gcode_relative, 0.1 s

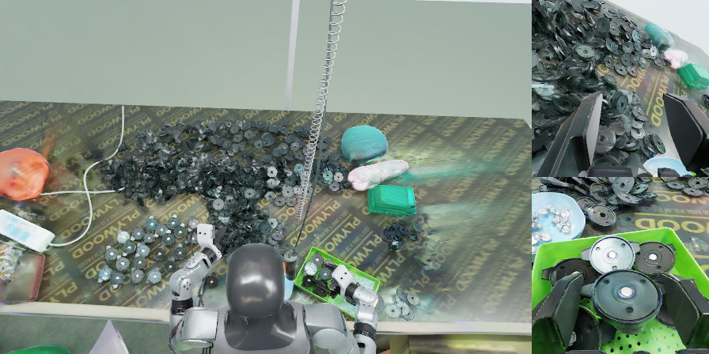R 201 -199 46, 63 67 -39, 73 -69 -1, 61. L 305 92 165, 81 -53 -26, -37 -80 48, 49. Camera -143 1 1114, 57 -2 -82, -2 -100 1

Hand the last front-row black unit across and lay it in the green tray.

T1 G91 G1 X0.2 Y0.1 Z0.3 A0.0 B0.0 C0.0 S75.5
